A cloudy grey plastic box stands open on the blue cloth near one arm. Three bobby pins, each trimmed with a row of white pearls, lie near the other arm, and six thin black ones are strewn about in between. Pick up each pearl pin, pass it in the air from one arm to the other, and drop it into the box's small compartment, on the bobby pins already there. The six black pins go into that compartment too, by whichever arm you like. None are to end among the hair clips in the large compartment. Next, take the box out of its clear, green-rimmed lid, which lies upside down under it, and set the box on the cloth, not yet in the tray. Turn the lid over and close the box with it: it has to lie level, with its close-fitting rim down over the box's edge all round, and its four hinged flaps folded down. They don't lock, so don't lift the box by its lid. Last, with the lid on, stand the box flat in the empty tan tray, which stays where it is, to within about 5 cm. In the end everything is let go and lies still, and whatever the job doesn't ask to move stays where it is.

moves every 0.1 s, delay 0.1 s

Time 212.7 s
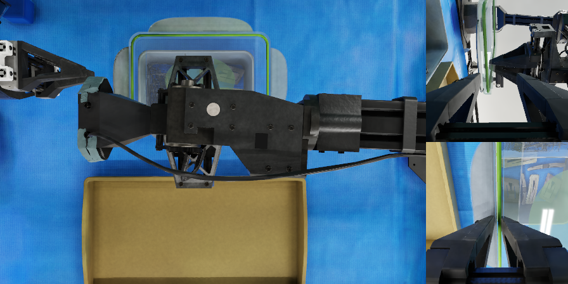C589 R496633257502600501501499600002 L460629275600501502501400501034

R497491499500500503499 L500501497
R497491500500499503499
R497491499500499503498
R498491499
R499493499
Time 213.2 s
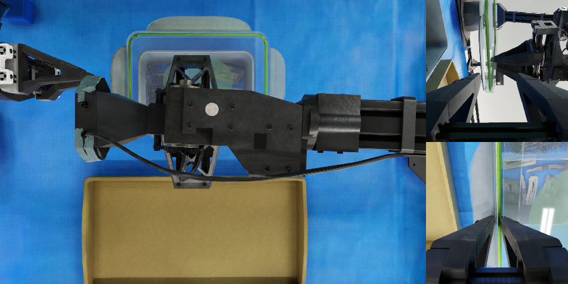C589 R496632257501600501501499600002 L460629274600501501501400500034

R499493499
R499494499
R500494499
R500496500
hold
hold
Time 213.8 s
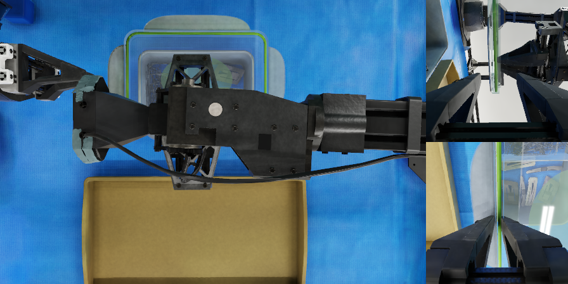C589 R495631257500600501500499600002 L460630274600501501501400500034

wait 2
L506502499
L513504499
L522504498
L527502501
L530500502
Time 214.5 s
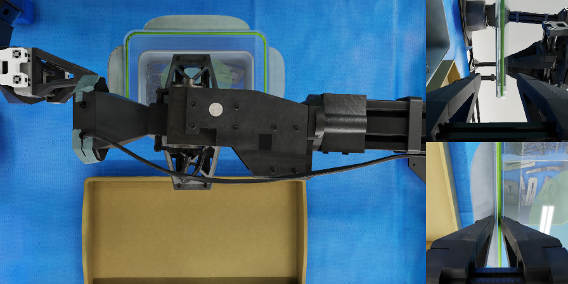C589 R495631257500600501500499600002 L465632273600501501501400501034

L530499502
L524497502
L517497502
L510496503
L506496503
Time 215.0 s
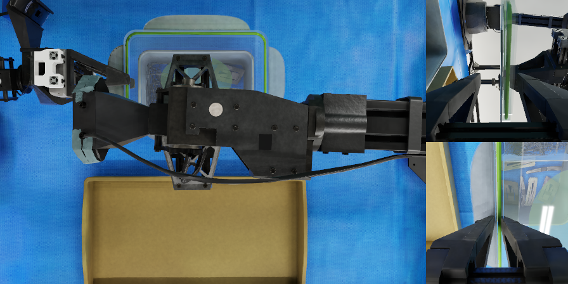C589 R495631257500600501500499600002 L474633273600502501502400501034

L503496503
L503496502
L503496502501500499467
L503496501501500499467
L502497501501500499480
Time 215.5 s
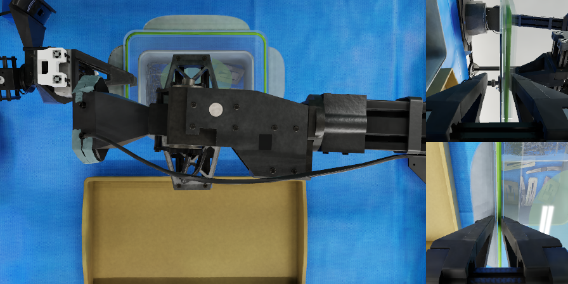C589 R495630257500600501500499600002 L475632273600502501502400501015

L501498501501500500492
L501498501501500500492
L500498500501500500492
L500497501
hold
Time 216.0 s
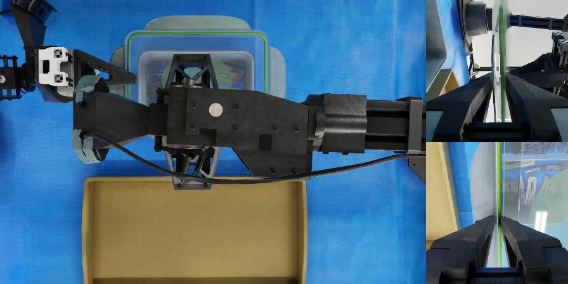C589 R495630257500600501500499600002 L475632273600502501502400501009

hold
L500498501
L500498500
R499500500499500500519
R500500500499500500519
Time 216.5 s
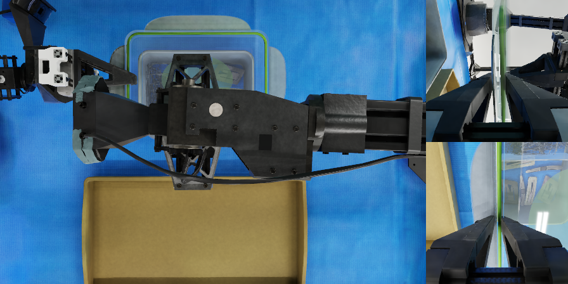C589 R495630257500600501500499600004 L475632273600502501502400500009

R501501501500500499513
R502502502
R502502501
R501501501
R502502501
R501487497
R501473492
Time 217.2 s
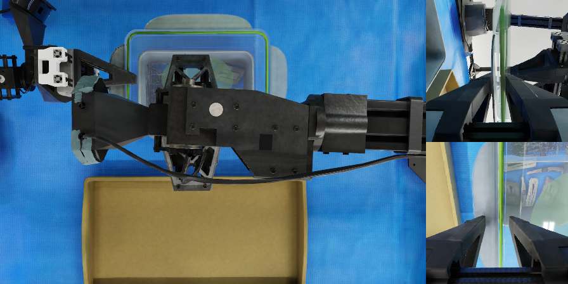C589 R495630256499600500500500600019 L475632273600502501502400499009

R500472476507481503500
R498481462514463507500
R498495451518450506481 L500501500512500500493
R500508449520446502481 L500501500524500500493
R501527463522447496492 L500501500541500500493
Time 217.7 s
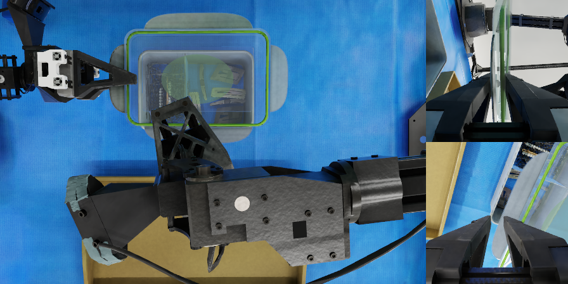C589 R495622244490598515456483588004 L475631273600501501501400490008

R501538475524449492500 L499501500553500500493
R501546491525451488500 L500501500559500500493
R501553502526452485500 L500501500560500500493
R502549506522462486500 L499502500560500500493
R502540506517472488500 L499502500560500500493
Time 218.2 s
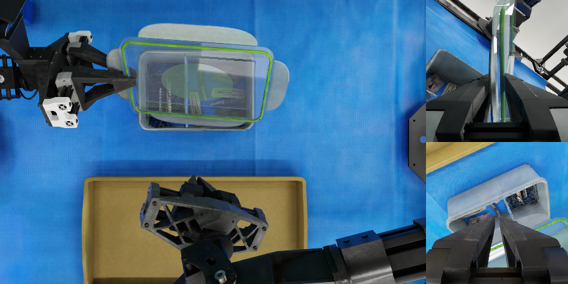C589 R494637236481591538407472522000 L475632274600500501501444417008

R503525504509485492500 L499502500559500500493
R503516501505494495500 L498503500559500500493
R503510500502498497500 L498506500559500500493
R504510500 L497509500558500500493
R504509499 L497518500557500501493
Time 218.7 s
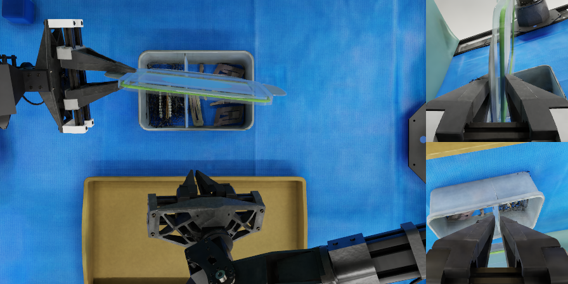C589 R494643237479587544403477501000 L475631274600498501501539408008

R504510499 L497524501557500502493
R502507500 L497535502557499502493
R501505499 L497542502557499501493
R501502500 L497538502544499501493
L497531502531499501493
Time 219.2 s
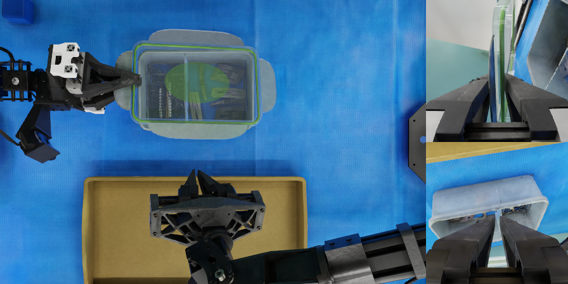C589 R495645237481588544402478500000 L475643273600500499500598480008

L498517503516499501493
L498509503505499500493
L498505503
L498504502
L498503502
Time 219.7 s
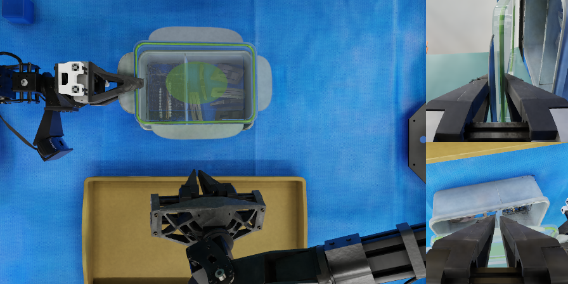C589 R495646237481588544402479500000 L475648273600500499500600502008

L498503502
L499503502
L499503501
hold
hold
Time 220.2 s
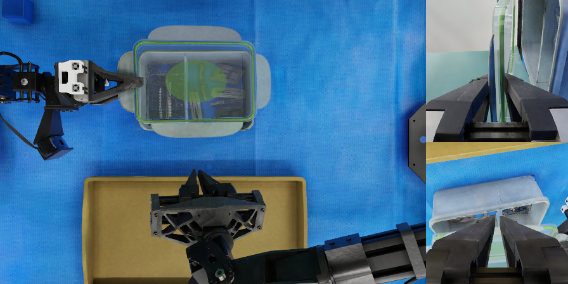C589 R495646237481588545402479500000 L475649274600501499499600501008

hold
hold
L500502498
L500504496500502500493
L500505494
L500505493500503499493
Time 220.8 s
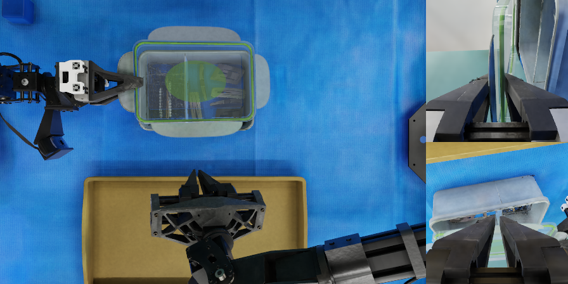C589 R495646237481587545402479500000 L474650274600501499499600500008

L500504495
L501504496
L501501497
L502500497
L501499497
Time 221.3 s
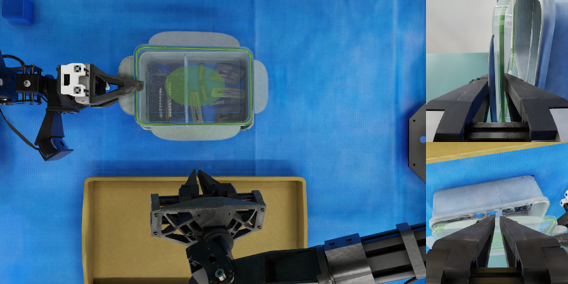C589 R495646237481587545402479500000 L474652273600501498499600499008

L502499498
L501498498
L501498498
L501499498
L501499499
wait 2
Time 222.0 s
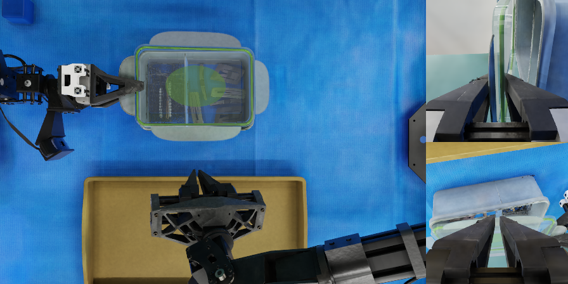C589 R495646237481587545402479500000 L474652273600500498500600500008

hold
hold
L501500497
L501501496500501501493
L501501497
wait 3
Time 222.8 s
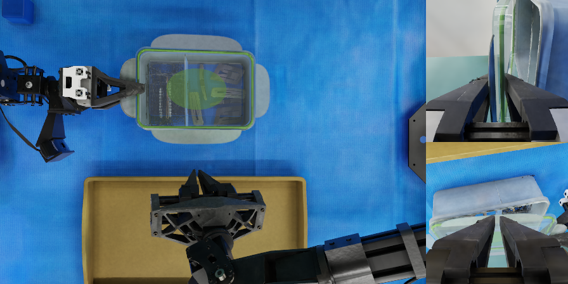C589 R495646237481587545402479500000 L475652272600501497499600500008

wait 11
L500500502
L500500502
L500499501
hold
hold
hold
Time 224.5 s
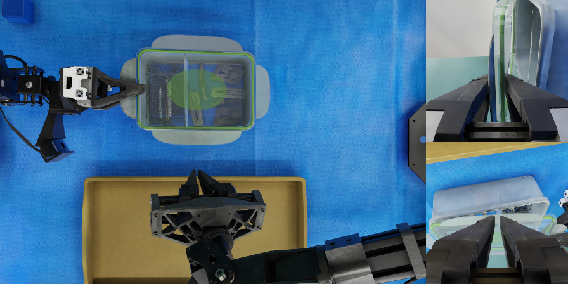C589 R495646237481587545402479500000 L475652272600501496499600500008

hold
hold
L499500502
L499500504
L499500504
L500500503
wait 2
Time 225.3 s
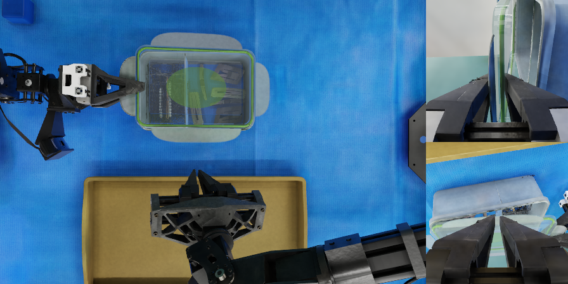C589 R495646237481587545402479500000 L475652273600501496499600500008

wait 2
L500502500
L499504500
L499506500
L500508500
L500509500
L499509500
L499508500
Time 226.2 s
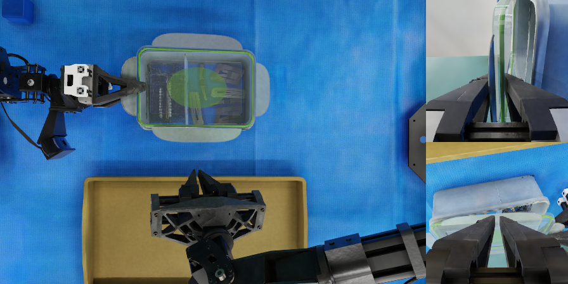C589 R495646237481587545402479500000 L475653273600500496500600500008

L499507500
L499505500
L499504500
L499504500
L499504500
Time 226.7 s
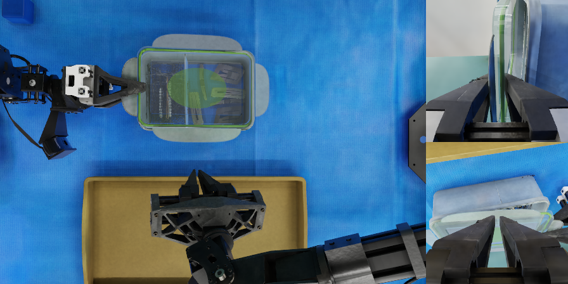C589 R495646237481587545402479500000 L475655273600500496500600500008

L499504500
L499503500
L499502499
L499502499
L499502500
